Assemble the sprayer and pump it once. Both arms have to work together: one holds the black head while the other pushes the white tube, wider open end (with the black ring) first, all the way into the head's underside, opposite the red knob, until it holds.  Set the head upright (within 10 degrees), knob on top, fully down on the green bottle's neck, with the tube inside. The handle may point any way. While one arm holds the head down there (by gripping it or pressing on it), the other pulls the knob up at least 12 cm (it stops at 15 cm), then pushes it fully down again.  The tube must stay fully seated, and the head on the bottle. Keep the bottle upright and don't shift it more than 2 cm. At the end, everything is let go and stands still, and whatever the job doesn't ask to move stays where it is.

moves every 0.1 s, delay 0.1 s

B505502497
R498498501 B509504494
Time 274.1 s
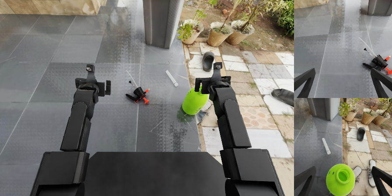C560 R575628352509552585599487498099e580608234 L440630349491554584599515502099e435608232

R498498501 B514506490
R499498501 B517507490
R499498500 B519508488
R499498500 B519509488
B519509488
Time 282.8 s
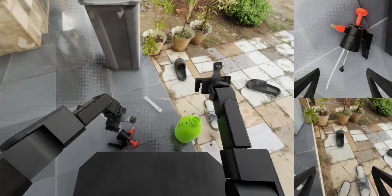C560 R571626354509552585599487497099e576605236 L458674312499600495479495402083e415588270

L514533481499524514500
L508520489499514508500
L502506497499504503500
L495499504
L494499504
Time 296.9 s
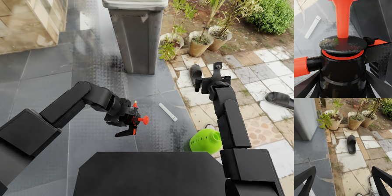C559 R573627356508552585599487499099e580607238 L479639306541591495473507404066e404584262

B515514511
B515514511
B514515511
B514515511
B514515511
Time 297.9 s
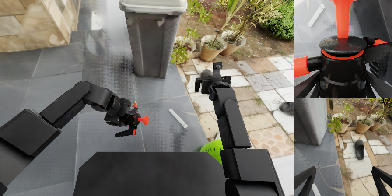C559 R573628354509552585599487498099e578608235 L478640304541591494472507404066e403585261

B515515511
B515515511
B515515511
B515514511
B515514511
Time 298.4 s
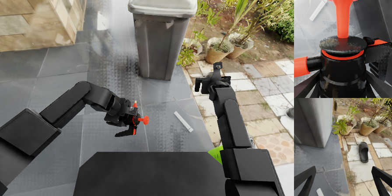C560 R575628350509552585599487497099e579607231 L479640301541591494471507404066e404585259

B515514510
B515514510
B515515511
B515515511
B514515511
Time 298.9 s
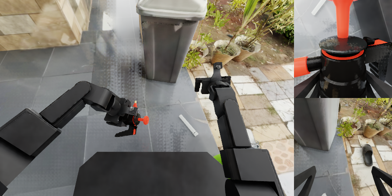C560 R572630354508552585599487498099e578609236 L478641305541591495472507404066e403587261

B514515511
B514514511
B515514511
B515514511
B515514511
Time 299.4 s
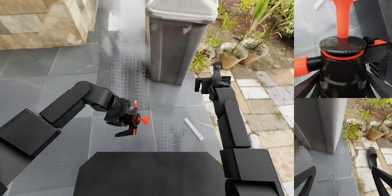C560 R571625349509552585599487498099e576605231 L476637300541591494472507404066e401582257

B512511508
B508508505
B504505502
hold
hold
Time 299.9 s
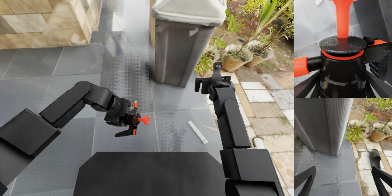C560 R573629352510552585599487497099e577608234 L477641305541591494471507405066e402586263

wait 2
R500501498499493500491 L502494500500499498490
R500503496498487499491 L504489500500498496490
R509505492496481497482 L508479501499497492490
R507509489495476497482 L508474502500497491490
R509511487494475496482 L506474503501497492490e490491501
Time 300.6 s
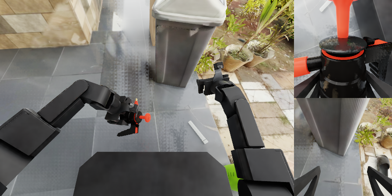C560 R571628351489554584597488520079e586605234 L480636305548588494474507404066e401585262

R507513488493475497482 L508473501500497491490e490491501
R507510492495475496485 L507474499500498492490
R507506496496475497494 L509472501500498492490
R508507495495475497500 L509472502501498491490
R509511494494476497500 L507472504501498491490
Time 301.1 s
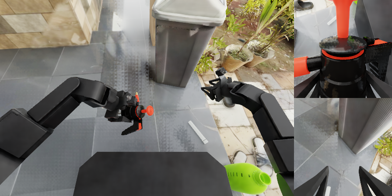C560 R570633344453561564575488565053e607593240 L484625305560580495481508402066e398583261

R509512494495476496500 L507470503500497491490
R510512494496476494500 L508472503501497492490
R509512493496476494500 L508471503501497491490
R509511493497476493500 L508471502500497491490
R508511493497476493500 L507472500500498491490
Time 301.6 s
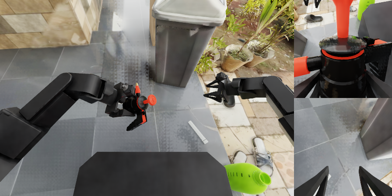C560 R571638339433567533535489593053e615578257 L488612306572570498488510401066e396582260

R507511492497475494500 L507472500500498491490
R507511492497475494500 L508472501500497491490
R507512491497475492500 L508473500501497491490
R507514491497474492500 L508472499500497490490
R504514491498474493500 L509472498499498490490
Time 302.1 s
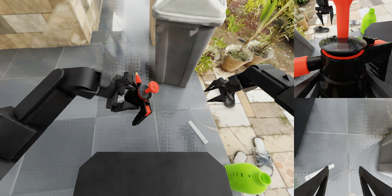C560 R573643334432574498487491599053e614564276 L492600308581558503496511401066e396582260

R500515491500474494500 L509473498500498491490
R501514491501474494500 L510472499500497491490
R504515490501474493500 L510472497500498490490
R502513493502474494500 L511472496500499490490
R501513493502474495500 L512472497499498489490
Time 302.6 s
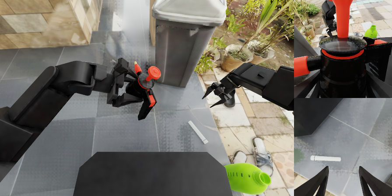C560 R575650328448580470441493581053e605560288 L495588309588547507503510401066e396583259

R501513493502474495500 L511471498500498489490
R502514492502474495500 L512472497499498490490
R502514493503474495500 L511471497499498490490
R501514494503474496500 L511471496500498490490
R501513494504474497500 L511471497500498489490
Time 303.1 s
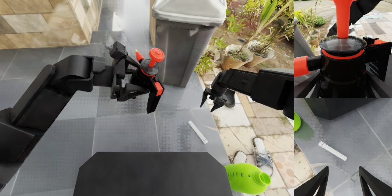C560 R576658323474585454410495543053e598561293 L499576310594533512510507401066e399585259

R500514494505474498500 L511471496500499489490
R501515492504473499500e489499507 L511471497500498490490
R498517490504473499500e488500507 L511471497500498490490
R498516492504472498500 L511470495500499489490
R497514493504473500500 L510471496499499489490
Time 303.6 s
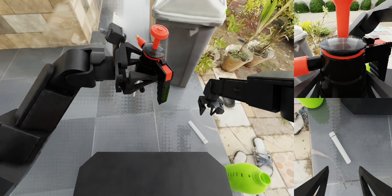C560 R578667319499589455400497497053e593562295 L503564310597518517517504402066e403589259

R498516493505473500500 L510471496499498489490
R499517490504473499500 L510471496500498490490
R497518487503473499500 L510471495500499490490
R494511491501484500500 L506480496500500493490
R494505492499496501500 L503489495501501496490
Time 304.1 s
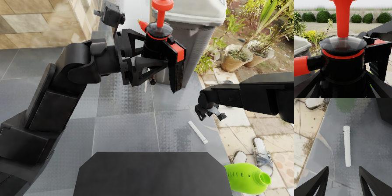C560 R580674318519593468412502452053e590563296 L507553311597504522522500402066e409592260

R496502496 L500495497
R497502495 L500495497
R498502495 L500496498
R498502495 L501496497
R498502495 L501496498
R497502495 L501496498
R497502495 L501496497
R497502496 L501496498
R498502496 L501496497
R499502496 L501496497
R499502496 L501496497
R499502496 L501496497
R499502496 L501496497
R499502496 L500496498
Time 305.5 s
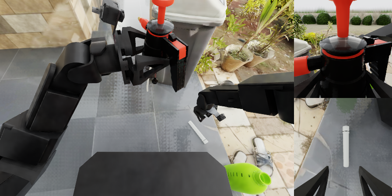C560 R579675317519593468413501450053e589564296 L508551310598503522522500402066e410593260

R499502496 L500497499
R499502496
R499502496
R500502496
R500501497
hold
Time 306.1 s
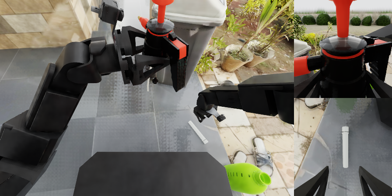C560 R579675316519593468413501451053e589564296 L508551310598502521521500402066e410593260

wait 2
R499507499e499507500 L500507500e500507500
R499514499e499514500 L500514500e500514500
R500520499e499521500 L500521500e500521500
R500526499e499526500 L500526500e500526500
R500531500e499531500 L500531500e500531500
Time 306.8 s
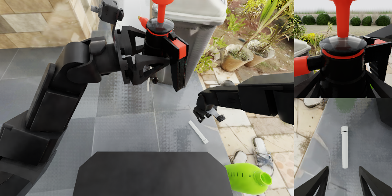C559 R584677319519593468413500450053e595565299 L514552313598502522522500402066e417595262

R501534500e499535500 L500535500e500535500
R500538499e499538500 L500539501e500538500
R499539501e500539502 L500542503e499541502
R499538503e502538504 L499542505e498543505
R500537504e504537506 L499543505e498546508
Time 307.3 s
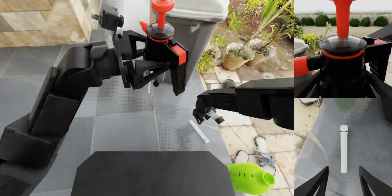C560 R580684313519593468414499449053e590572292 L510557305598500521521501402066e413599254

R501537503e507537508 L499544505e497548510
R501538503e509537510 L499544504e496551513
R500532502e511531511 L499538505e496547516
R501526502e514524514 L499531505e495544519
R501521503e516519515 L500527504e495541520
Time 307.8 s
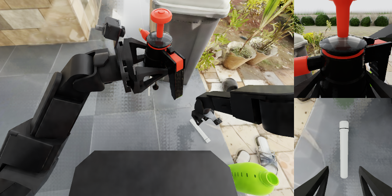C560 R581683314518593467414499449053e589571292 L511556307598500521521500402066e416595253

R501520504e515518514 L500526503e495539519
R502517508e515516514 L500525502e495538519
R505516509e515516513 L500523501e495536518
R504517508e513516512 L500521501e495534518
R503518506e512517511 L500521500e495532516
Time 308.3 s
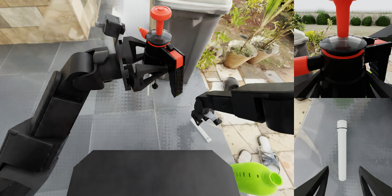C560 R578681312518593467413499450053e587570291 L509556307598501521521498402066e413595254

R503518506e510517510 L500522500e495531515
R504517507e510517509 L500522499e495530513
R504517508e509517508 L500522500e496529512
R503517507e507517507 L500522500e496527511
R503517506e506518506 L500522500e496526509
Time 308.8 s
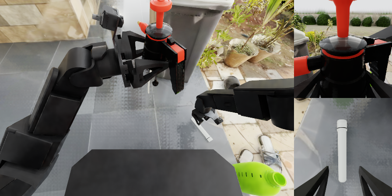C560 R577677314519592467415499448053e588566295 L508551309597500525525499403066e414593254

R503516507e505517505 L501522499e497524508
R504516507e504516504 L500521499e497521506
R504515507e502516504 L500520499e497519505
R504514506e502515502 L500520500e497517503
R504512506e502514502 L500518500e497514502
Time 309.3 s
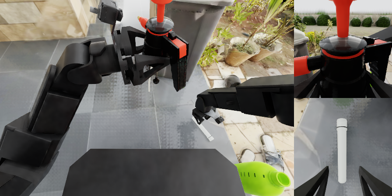C559 R578671313518592466413499450053e590560295 L509545309598500522522499402066e413589258

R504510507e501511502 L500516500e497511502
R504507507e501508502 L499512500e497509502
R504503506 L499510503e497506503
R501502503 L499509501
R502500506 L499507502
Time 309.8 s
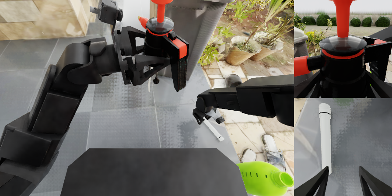C559 R584672317518592467413499450053e595560298 L514545312598500522522499402066e418589262

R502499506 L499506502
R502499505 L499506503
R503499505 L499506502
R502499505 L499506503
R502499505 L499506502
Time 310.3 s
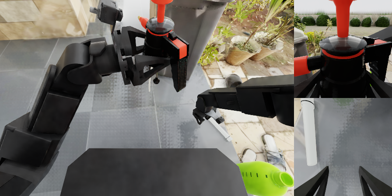C559 R584672317518593467413499450053e595560298 L514545312598500521521499402066e418589262

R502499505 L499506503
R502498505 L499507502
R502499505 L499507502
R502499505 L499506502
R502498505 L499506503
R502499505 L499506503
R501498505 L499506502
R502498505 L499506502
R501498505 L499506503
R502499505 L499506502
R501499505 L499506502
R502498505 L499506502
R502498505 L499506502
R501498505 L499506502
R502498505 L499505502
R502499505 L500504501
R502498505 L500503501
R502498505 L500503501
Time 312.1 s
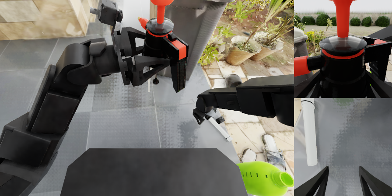C559 R584672317518593467413499450053e595560298 L514546312598500521521499402066e418589262

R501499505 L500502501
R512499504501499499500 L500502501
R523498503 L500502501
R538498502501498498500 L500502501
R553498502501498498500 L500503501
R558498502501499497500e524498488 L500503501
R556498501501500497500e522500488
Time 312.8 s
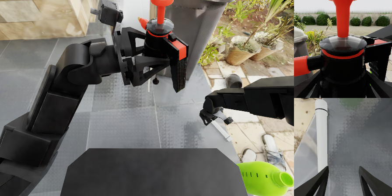C559 R596672316519593468417498445053e599559297 L514546312598501522522499402066e418589262

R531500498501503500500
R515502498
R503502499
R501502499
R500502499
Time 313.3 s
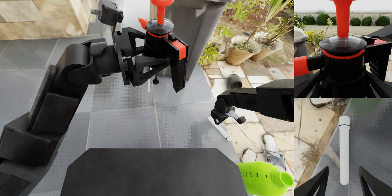C559 R607671316520593468416500446053e604559294 L514546312598501522522499402066e418589262

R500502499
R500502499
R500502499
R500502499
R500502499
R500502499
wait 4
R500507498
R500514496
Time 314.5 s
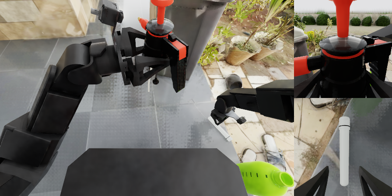C559 R608672316520593469416500446053e604559294 L514546312598501522522499402066e418589262

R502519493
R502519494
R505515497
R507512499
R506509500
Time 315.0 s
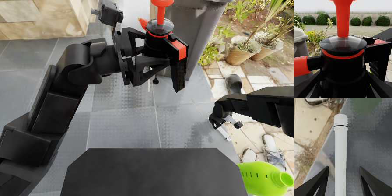C559 R607679313520593468416499446053e599566293 L514546312598501522522499402066e418589262

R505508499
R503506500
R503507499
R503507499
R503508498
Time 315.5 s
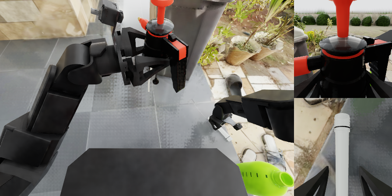C559 R609683312520593468416500446053e595569292 L514546312598501522522499402066e418589262

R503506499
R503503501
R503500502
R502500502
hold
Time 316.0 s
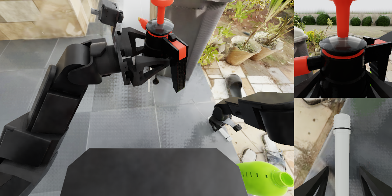C559 R609684311520593468416500446053e592572291 L514546312598501522522499402066e418589262

R501500502
R501500502
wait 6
R499501501500500500495
R499501501500500500495
R500501501500500500493
R500500500500500500493
R501500500500500499493
R501501499500500500493
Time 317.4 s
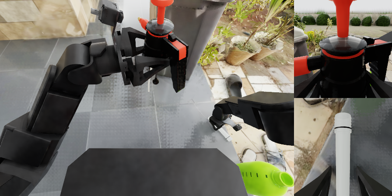C559 R609684312521593468416500446042e592572291 L514546312598501522522499402066e418589262

R500501499500500500493
R502500499500500500493
R501501499500500500493
R500501499500500500493
R501501499500500500493
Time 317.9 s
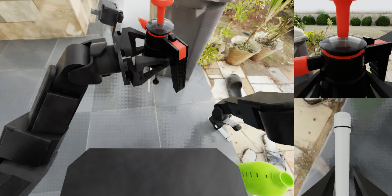C559 R609685312521593469416500446029e592572291 L514546312598501522522499402066e418589262

R501500499499500500493
R501500499499500500493
R501501500500500500493
R501501500500501500495
R500501500500501500495
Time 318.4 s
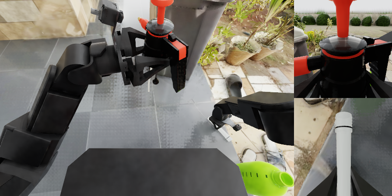C559 R609685312521593469416500446021e592572291 L514546312598501522522499402066e418589262

R500492500500500500507
R499483500
R498470500499506502500
R500462503499513501500
R489460501497520502500
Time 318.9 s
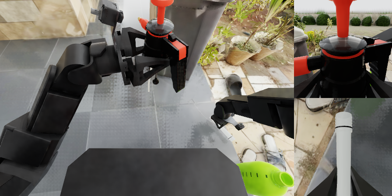C559 R611677311522591466412503452021e601565292 L514546312598501522522499402066e418589262

R477462501495524502500
R465468502493524502500
R460471503491524502500
R457472503491524502500
R453472504491524502500
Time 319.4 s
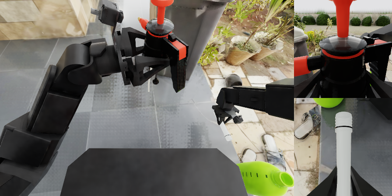C559 R600661309503585447400502497021e610555292 L514546312598501522522499402066e418589262

R450472505490523505500
R452473505490522506500
R457474505490523506500
R458474505489523508500e495493508
R458474505489522508500e495492508
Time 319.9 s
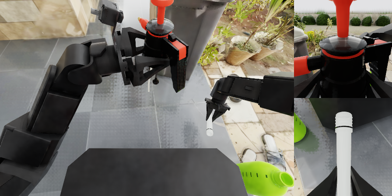C559 R578648309469570436410499543021e609554294 L514546312598501522522499402066e418589262

R464474505489520505500
R462474502489522510500
R461475501490522513500
R463478497490522514500
R467480494490522515500e515510483
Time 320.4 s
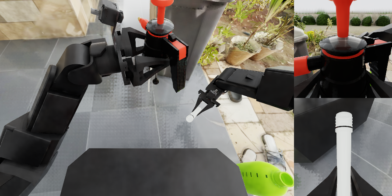C559 R557634312434550444434498575021e609554293 L514546312598501522522499402066e418589262

R469478495490523515500e517512479
R471477497491521513500
R468475496493522516500
R468476495495521518500
R470475494496521519500
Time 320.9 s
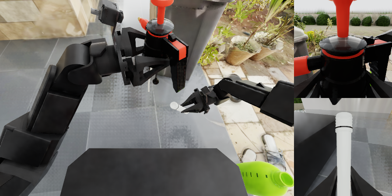C559 R538623313406521473472499596021e616562282 L514546312598501522522499402066e418589262

R470475496497521518500
R470473495498520518500
R469472494499520519500
R467471493502520520500
R463469491504519520500
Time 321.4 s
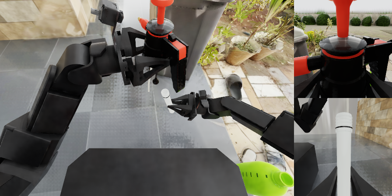C559 R524611314401491514514499599021e617576263 L514546312598501522522499402066e418589262

R461466491504518521500
R463465493504519521500e466540461
R478478494502511513500e476527474
R492490493500502506500
R505497501
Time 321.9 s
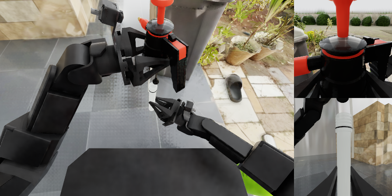C559 R508600312416463540542501591021e606592248 L514546312598501522522499402066e418589262

R506498503
R504497503
R504497503
R504497503
R504497503
R504497503
R503498502
R502498501
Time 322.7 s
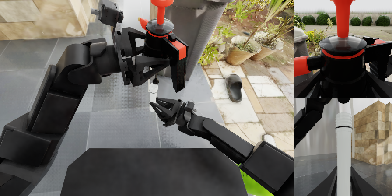C559 R508600312415464539541501591021e607591248 L514546312598501522522499402066e418589262

hold
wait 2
R501495499500500500490
R502491498
R503479497500500500490
R502472497
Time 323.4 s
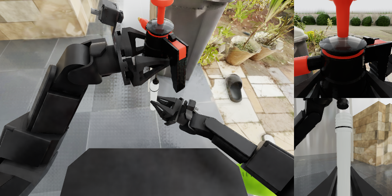C559 R509597312415465539541501591021e608590248 L514546312598501522522499402066e418589262

R501464496
R499463496
R498462496
R499462497
R499469498
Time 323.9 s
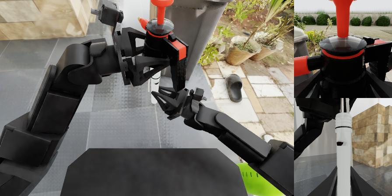C559 R509583312415466540542501591021e612588247 L514546312598501522522499402066e418589262

R500477499
R500484499
R500485500
R500484500
R500484500
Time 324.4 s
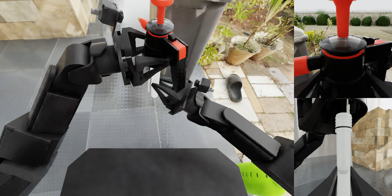C559 R509571312415465539541501591020e613586249 L514546312598501522522499402066e418589262

R500486499500497500490
R500488499500495500490
R500489500501495500490e501497507
R500491500500495500490e500498506
R500490501500496501490
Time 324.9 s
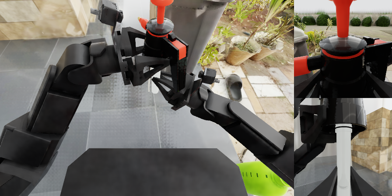C559 R509565312412466534536501593020e614585251 L514546312598500522522499402066e418589262

R499488502501496501490
R499485502501496502490 L501502499
R499486502501496501490 L501502498
R499487501501495501490 L501502498
R499484501502495502490 L501503498
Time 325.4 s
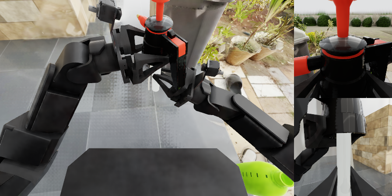C559 R509562312410467529530502595020e615583254 L514545313597499522522500403066e418589262

R499486501502497502490 L501504499
R499488501502499502490 L501506498
R499489501502500503490 L501507498
R499489500502500503490 L501507498
R499489500502500503490 L501507498
R499489500502500503490 L502507498
R499489500502500503490 L501507498
R499489500502500503490 L501507498
R499496500502499503490 L501507498
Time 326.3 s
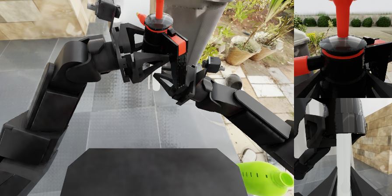C559 R509561312409468525526502597020e616581256 L513544313597499522523501403066e418589263

R499503500502499503490 L501507498
R499504502501500501540 L501508500
R499504502499500500540 L501508501
R499506501499500499529 L500505501
R499512499497500498508 L499502500
